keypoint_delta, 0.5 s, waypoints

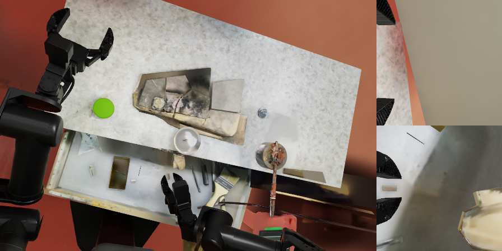R 174 1035 -182, -10 87 49, 98 0 21, 30. L -91 758 313, 34 29 90, 93 4 -36, 105. Camera 860, 23 97 3, 97 -23 0

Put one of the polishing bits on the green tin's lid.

R499528503505499503495500500
